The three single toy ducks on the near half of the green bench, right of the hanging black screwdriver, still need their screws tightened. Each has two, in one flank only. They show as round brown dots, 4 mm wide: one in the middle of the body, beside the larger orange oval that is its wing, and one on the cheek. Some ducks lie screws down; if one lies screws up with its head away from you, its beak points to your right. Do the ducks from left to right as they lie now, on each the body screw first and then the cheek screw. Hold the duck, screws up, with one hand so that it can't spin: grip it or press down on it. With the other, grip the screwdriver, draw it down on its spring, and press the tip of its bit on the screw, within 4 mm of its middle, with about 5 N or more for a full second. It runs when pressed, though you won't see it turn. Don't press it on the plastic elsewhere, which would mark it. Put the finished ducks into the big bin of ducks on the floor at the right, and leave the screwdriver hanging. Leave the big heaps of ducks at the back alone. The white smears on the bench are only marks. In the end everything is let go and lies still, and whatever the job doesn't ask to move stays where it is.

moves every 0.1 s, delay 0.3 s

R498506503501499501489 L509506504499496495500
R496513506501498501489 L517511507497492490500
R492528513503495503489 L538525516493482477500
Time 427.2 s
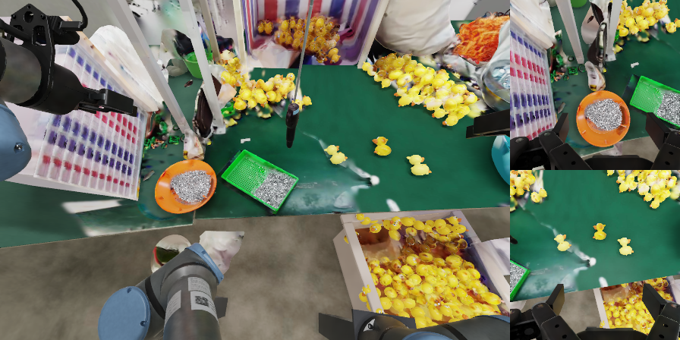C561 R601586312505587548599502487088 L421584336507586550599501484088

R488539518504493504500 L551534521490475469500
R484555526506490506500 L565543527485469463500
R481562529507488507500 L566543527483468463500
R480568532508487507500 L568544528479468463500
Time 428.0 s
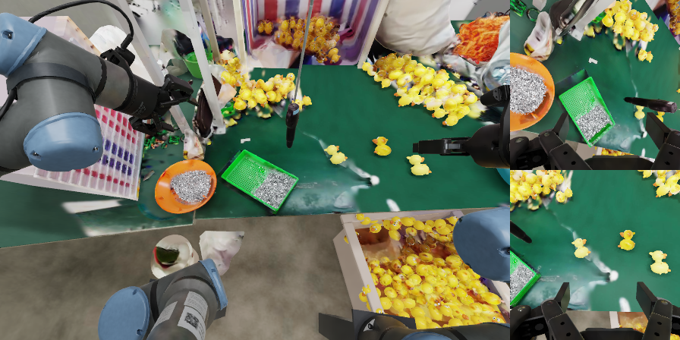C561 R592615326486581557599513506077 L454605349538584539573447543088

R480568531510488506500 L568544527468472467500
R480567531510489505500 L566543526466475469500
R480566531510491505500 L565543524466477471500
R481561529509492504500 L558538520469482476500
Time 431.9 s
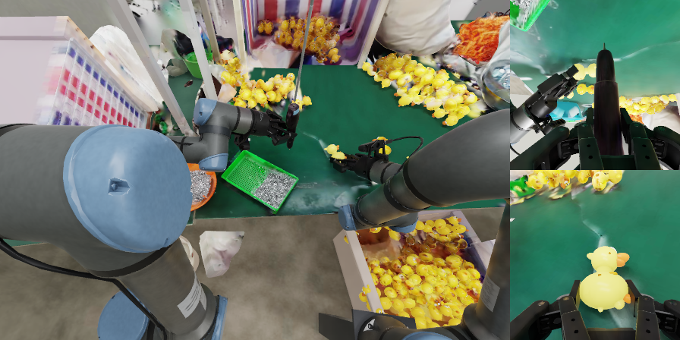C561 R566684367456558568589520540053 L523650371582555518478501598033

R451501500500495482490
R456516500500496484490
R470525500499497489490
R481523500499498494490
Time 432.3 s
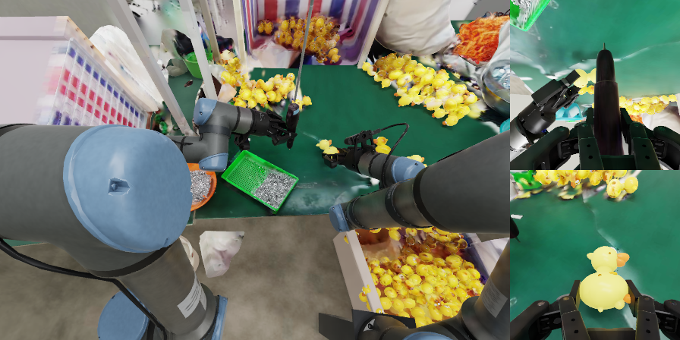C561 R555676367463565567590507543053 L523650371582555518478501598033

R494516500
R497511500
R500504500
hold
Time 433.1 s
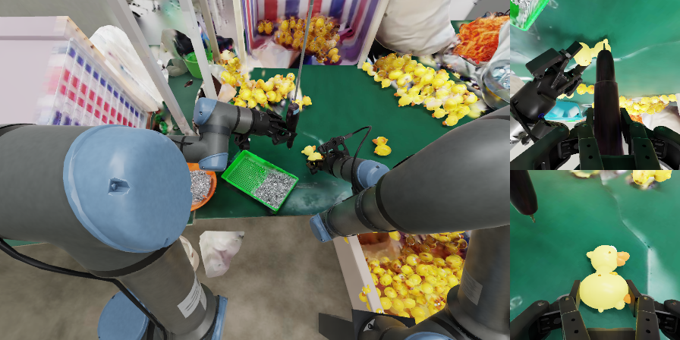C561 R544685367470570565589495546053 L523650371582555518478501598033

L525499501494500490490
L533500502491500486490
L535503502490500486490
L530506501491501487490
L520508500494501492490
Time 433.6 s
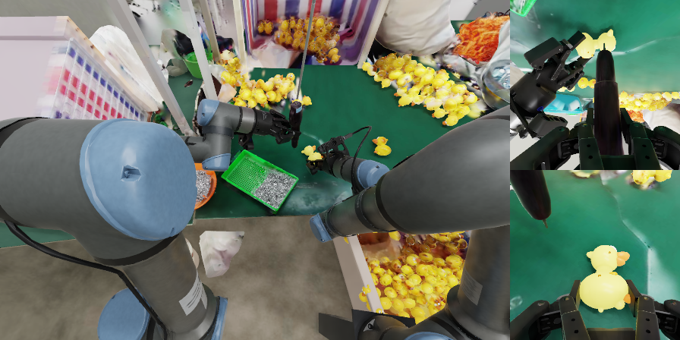C561 R544685367470570565589495546053 L529649372586549516479507597033

L513507500496500495490
L505505500
L503503500
hold
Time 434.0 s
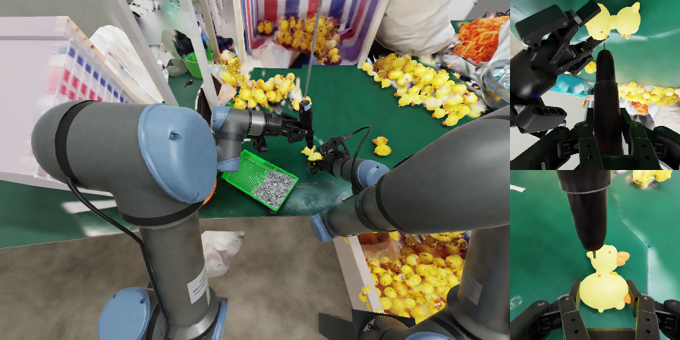C561 R544685367470570565589495546053 L538650372592538511481518596033

hold
hold
hold
hold
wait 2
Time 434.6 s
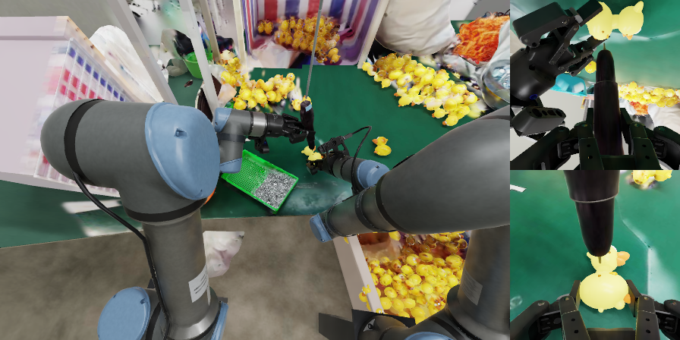C561 R544685367470570565589495546053 L539651372592537511481520596033

L500502499
L501504499
L501508497
L502510496
L501511497
L502510498
L501508499
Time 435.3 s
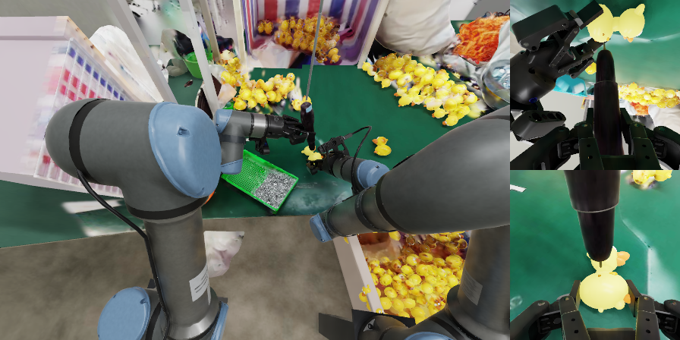C561 R544685367470570565589495546053 L540653372592537511481520596033

L501506498
L500504499
L500504499
L500504499
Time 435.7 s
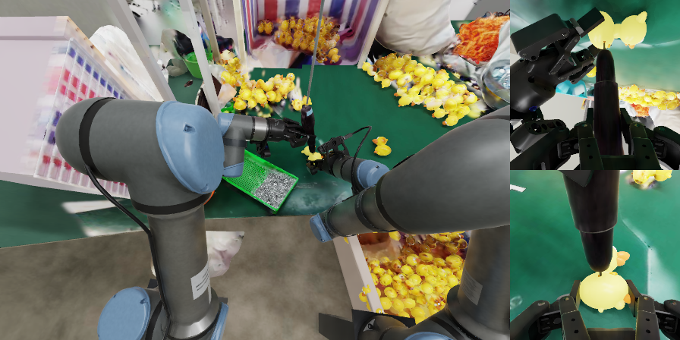C561 R544685367470570565589495546053 L540655371592537511481520596033

L500504499
L500504499
L499504499
L499504499
L499503499
L499503500
L499503500
L499503500
L499503500
L499503500
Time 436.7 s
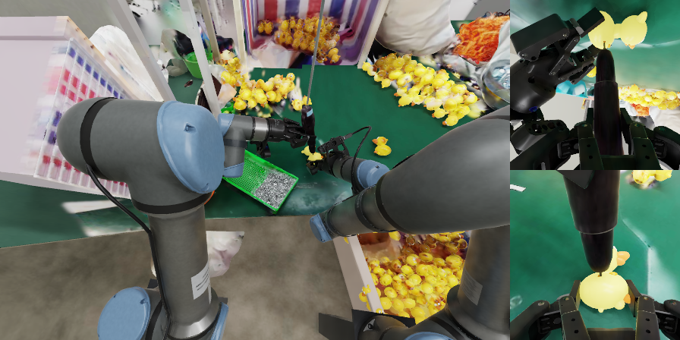C561 R544686367470570565589495546053 L540655371593536511481520596033

L499503500
L499503500
L499503500
L499500500
L498496501
R500500501500500499490 L502491505502500506490
R501501500498500499490 L507487509504501510490
R501502500497500498490 L513491514507501516490
R501503499497501498490 L515498516507501518490
R501503499 L513503513507500515490
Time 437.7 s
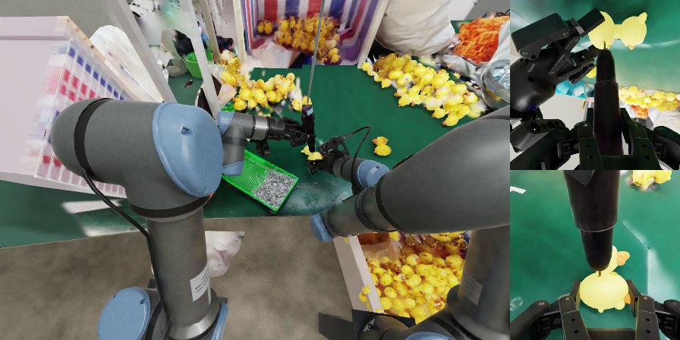C561 R544685368470569565588495546053 L541654372591540511480519596033

R501503499 L509504510505500511490
R501503499 L503503504502500505490
R501503499 L501501502501500503490
R501503499
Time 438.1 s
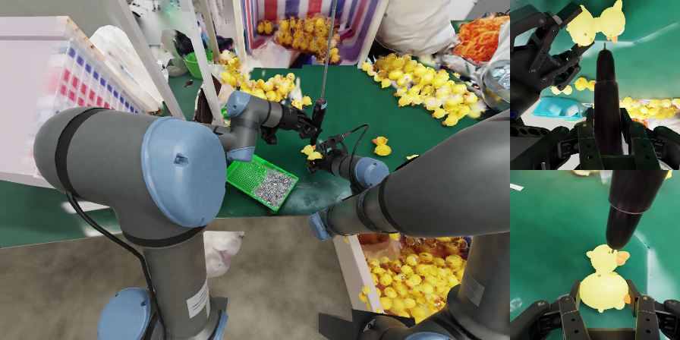C561 R544685368471571564589495546053 L546653377582556514479507597033

R501503498
R501502499
R501501499
hold
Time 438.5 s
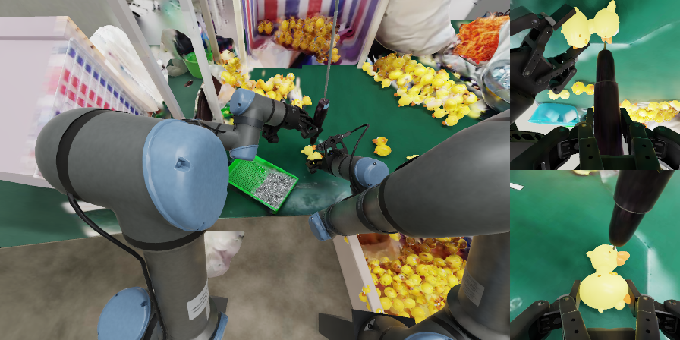C561 R544685368471571564589495546053 L546654378580558515478505598033

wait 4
L499503500
L499505500
L498508500
L498511500
L498510500
L499508500
L499505501
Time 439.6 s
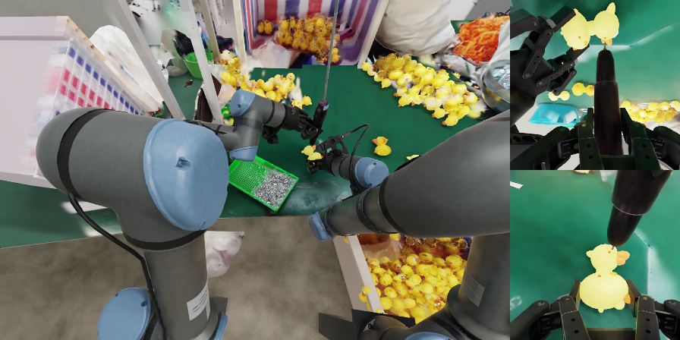C561 R544685367472572564589495546053 L546655377580558515478504598033

L499505501
L499504501
L499504501
L499504501
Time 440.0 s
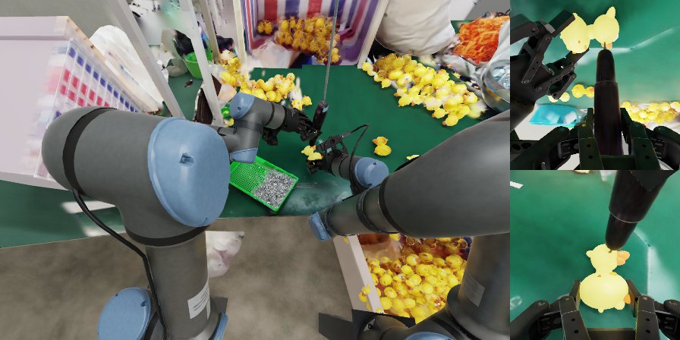C561 R544686367472572563589495546053 L546656377580558515479504598033

L499504501
L499504501
L499504501
L499504501
L499504501
L499504501
L499504501
L499504501
L499504501
L499504501
L499504501
L498500501
L498495501
R501499500 L490488499
R501498499 L483482497501500499490
R504491496 L468484493503500498490
R506484493499499500490 L459489489503500497490
R514476483 L455493488503500498490
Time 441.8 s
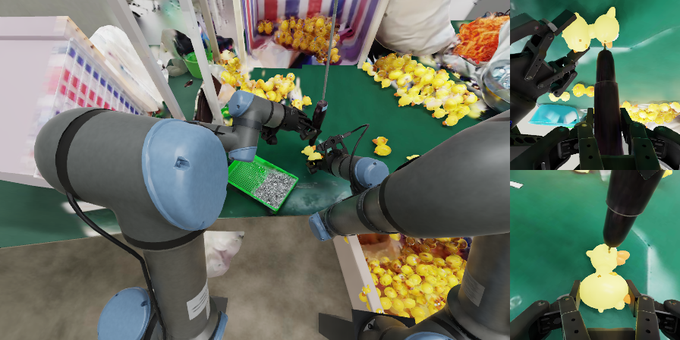C561 R544686367472572563589495546053 L545655377580559515478505598033

R519473474498500500490 L458494489503500498490
R528476458498501500490 L469496493
R533481449497500499490 L478497495
R540490438496500499490 L491498499
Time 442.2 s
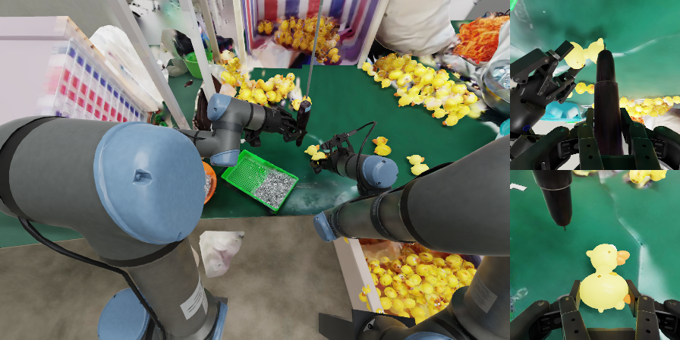C561 R548680363472573562588495546053 L530650373581556517478502598033

R542494433496500499490 L496499500
R544497429496501499490
R544497429496500499490
R544496429496500499490
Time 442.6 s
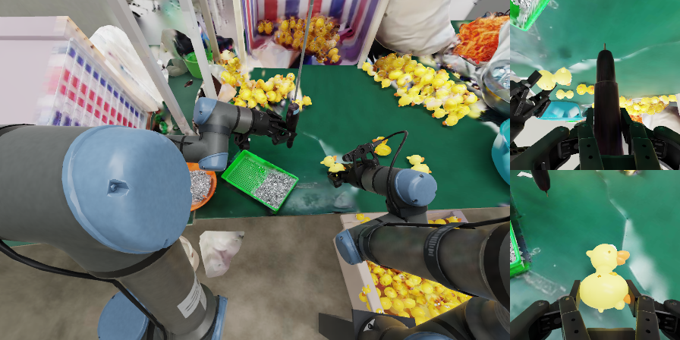C561 R560674344473576559589496546053 L523649371582555518478501598033

R544497429496500499490
R543505436496500499490
R543513442496500499490
R541532457496500499490
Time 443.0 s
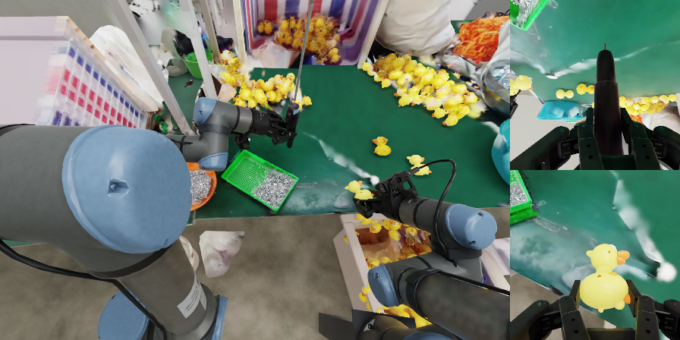C561 R577673318474579555589497546053 L523649371582555518478501598033

R540545468496501499490
R539565482496501499490
R538572488496500499490
R537579493496500499490
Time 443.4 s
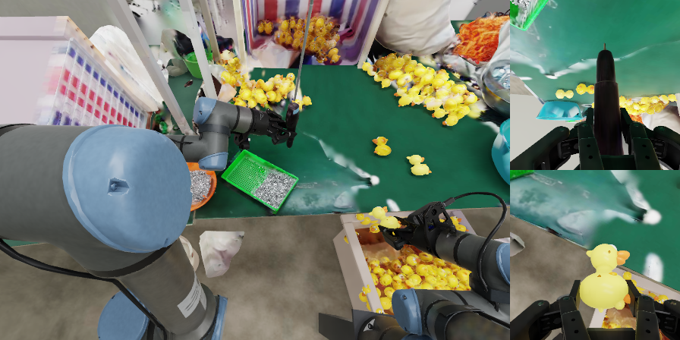C561 R592680298475582551589498546053 L523649371582555518478501598033

R537578494496500499490
R535579497496501499490
R534578499497500499490
R529577506498500499490
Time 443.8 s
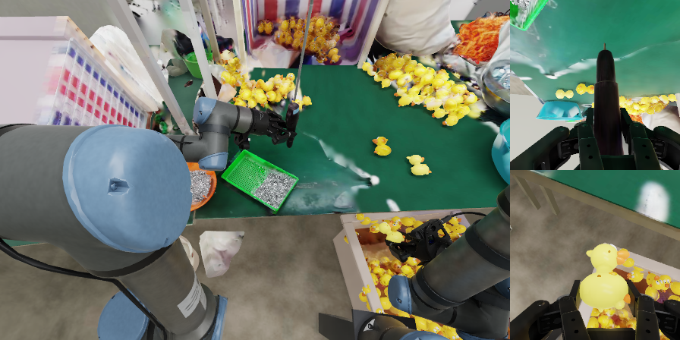C561 R606706294477585547589499545053 L523649372582555518478501598033

R526575511498500499490
R520574517
R519573518
R514568516
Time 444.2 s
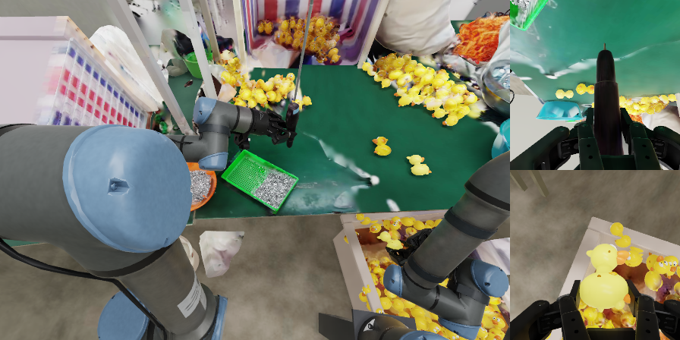C561 R618734294478587544589500545053 L523649372582555518478501598033

R512562514499500500490
R507549509
R505539505
R501524501
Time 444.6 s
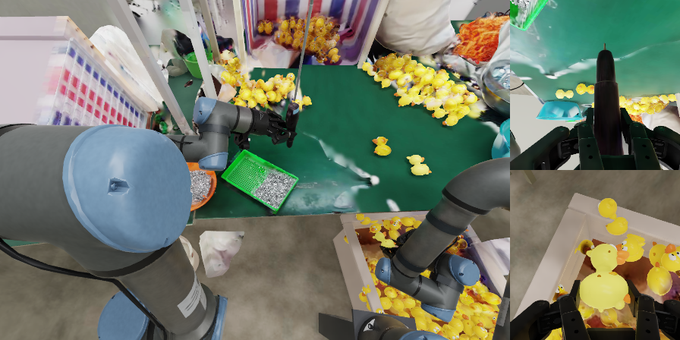C561 R624759300479588543590500544053 L523649372582555518478501598033

R500516501
R500506501
R500503501
hold
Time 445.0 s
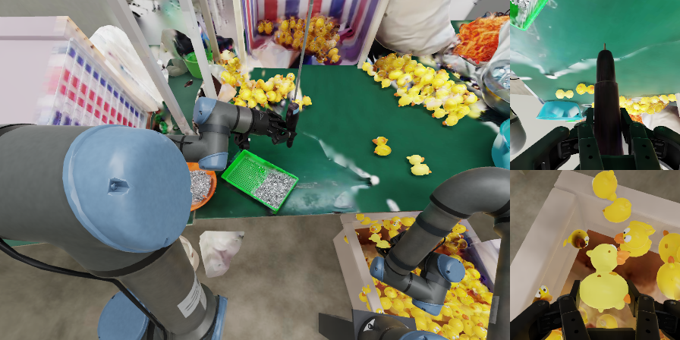C561 R626772302479588542590501544053 L523649372582555518478501598033

hold
R500504501
R501508503
R502517505
R503524507
R503528506
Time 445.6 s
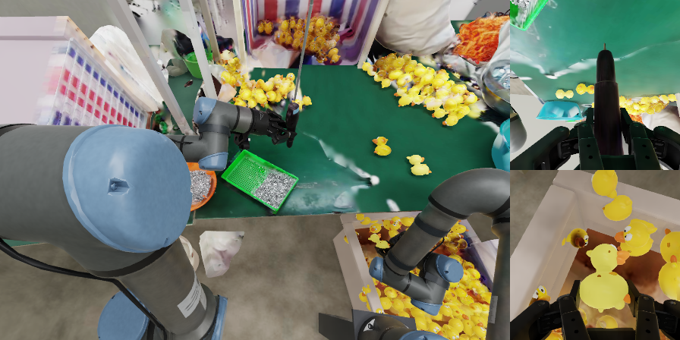C561 R626774302479588542590500544053 L523649372582555518478501598033

R502527506
R501523503
R500520502
R500516500
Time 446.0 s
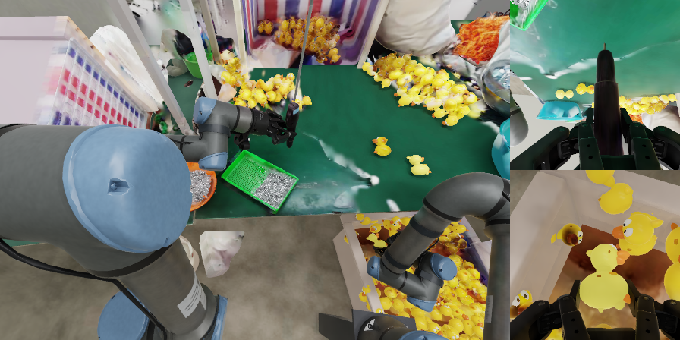C561 R627782304479588542590500544053 L523649372582555518478501598033

R500515500
R500511499
R500508499
R500504500
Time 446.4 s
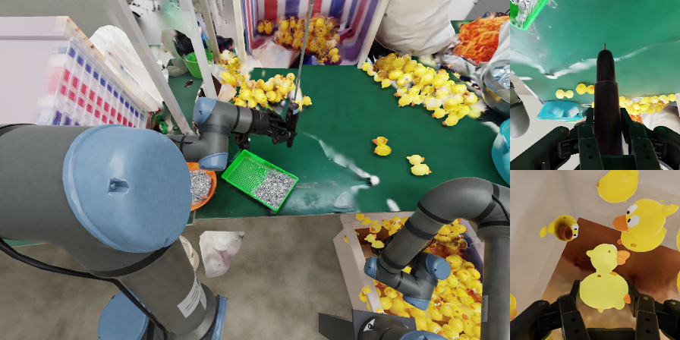C561 R627789305479588542590500544053 L523649372582555518478501598033

R500502500
hold
hold
hold
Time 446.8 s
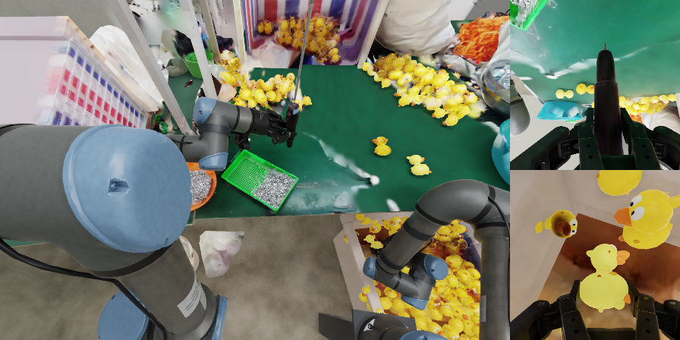C561 R627792305479588542590500544053 L523649372582555518478501598033

R499500499500500500514
R499500499500500500509
R499497500500500500509
R500495500500500500506
R500486500
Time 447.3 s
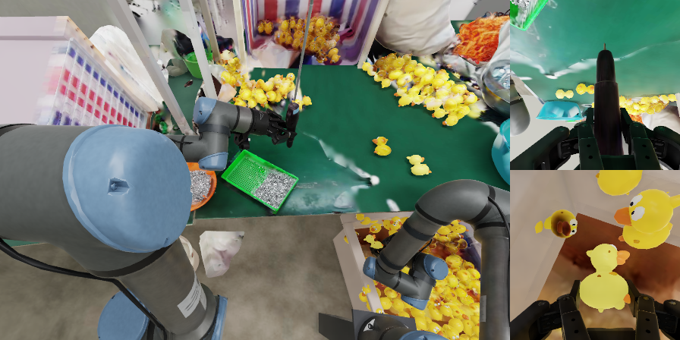C561 R627792305479588542590500544054 L523649372582555518478501598033

R501478501
R500460498502496498500
R499449496503493496500
R497432492505488492500
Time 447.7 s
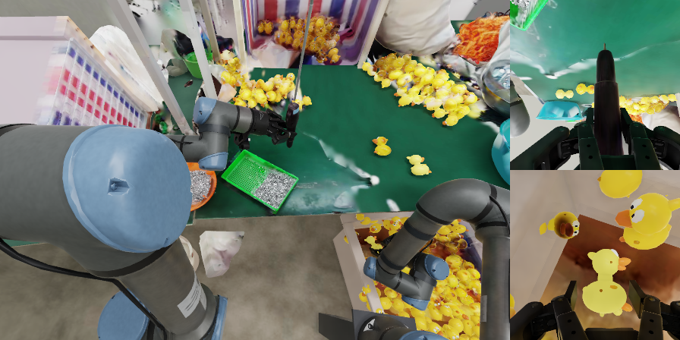C561 R627789304479588542590501544062 L523649372582555518478501598033

R497425490507485490500
R496416487508481487500
R495415486509479487500
R494412488510477484500
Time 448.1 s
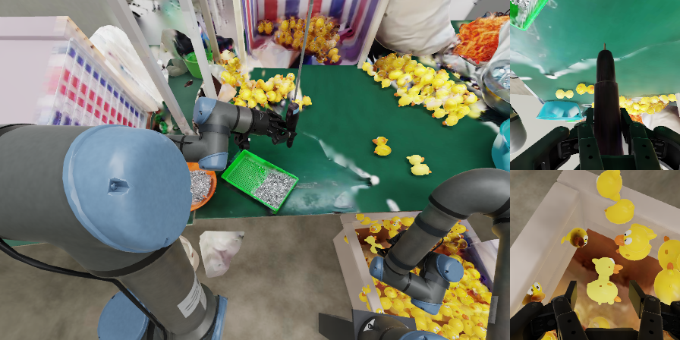C561 R626770302480588543585493553062 L523649372582555518478501598033

R494412490511474482500
R494412494511471479500
R493412497512468477500
R493412500512466474500
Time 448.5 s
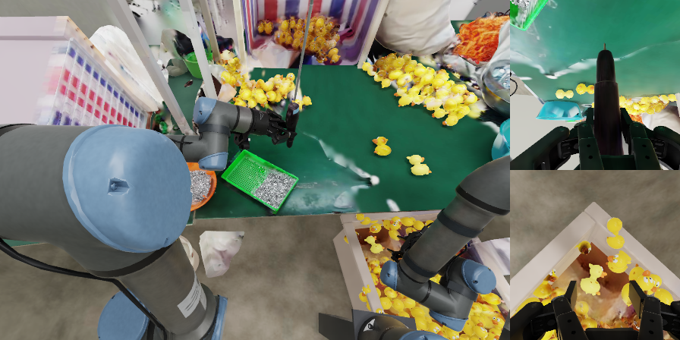C561 R624739297483586548564473572062 L523649372582555518478501598033

R492411500513466473500
R492416507512467472500
R492420512511468472500
R491436529509470473500
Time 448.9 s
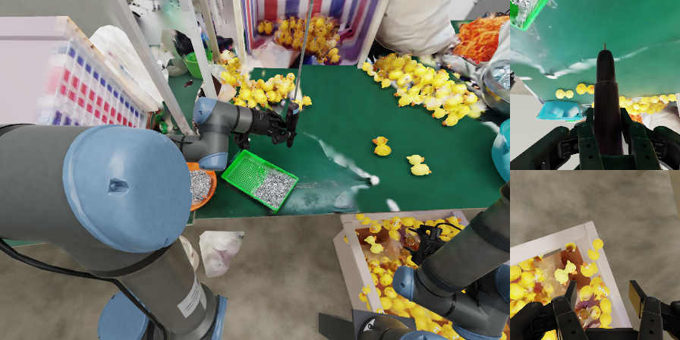C561 R622711296487583553527451583062 L523649372582555518478501598033

R490446541509472475500
R488463560508475477500
R488470569507477478500
R487477577506479478500
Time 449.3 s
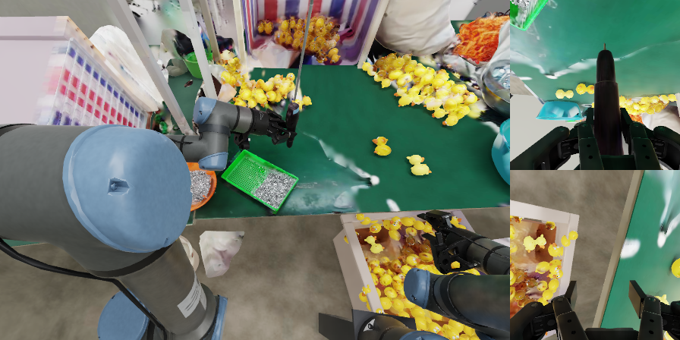C561 R619681302493579561469440574062 L523649372582555518478501598033

R488478577506479478500
R488481575506479477500
R488484572505479478500
R490496563505482480500
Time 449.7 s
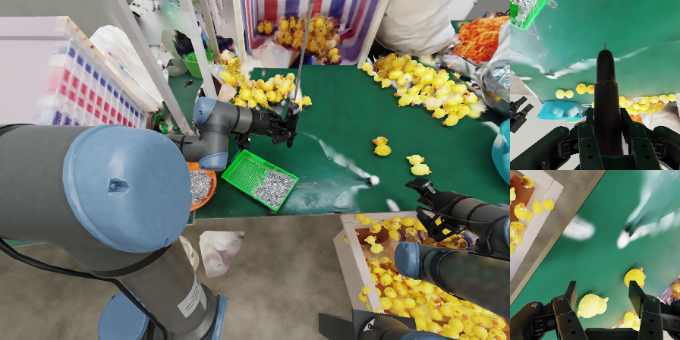C561 R615671323495576565438447557062 L523649372582555518478501598033

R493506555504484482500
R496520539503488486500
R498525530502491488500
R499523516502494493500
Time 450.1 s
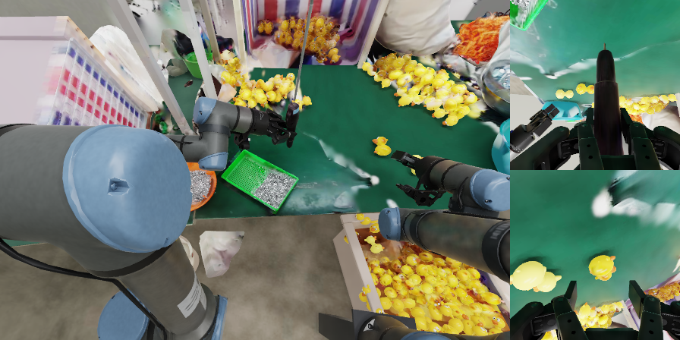C561 R611666351499571570412467533062 L523649372582555518478501598033

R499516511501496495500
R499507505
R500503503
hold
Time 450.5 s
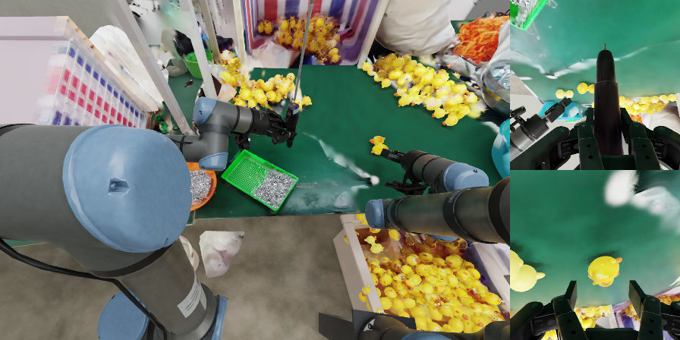C561 R610674361501570572405478522062 L523649372582555518478501598033

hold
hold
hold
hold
